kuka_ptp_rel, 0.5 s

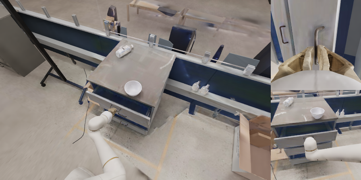R joints -14 39 73 101 -104 57 2, 655 60 -143, 82 12 -55, 55 8 83, 5. Camera 391 -336 814, 46 32 -83, 57 -82 0

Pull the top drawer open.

PTP_REL {A1 -6.34, A2 -4.29, A3 6.83, A4 10.99, A5 0.15, A6 2.11, A7 6.96}
GRIP(0.0)
